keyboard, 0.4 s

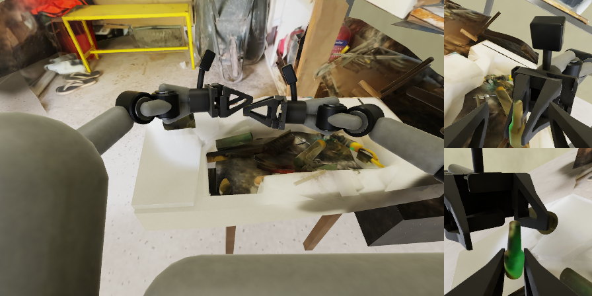R 65 334 452, -98 9 20, 22 41 89, 16. L 53 305 462, 97 8 21, 22 -41 -88, 58. Base. Camera 352, 0 72 69, 100 0 0

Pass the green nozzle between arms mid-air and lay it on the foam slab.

R> x5 L> d7 r2 w2 x15
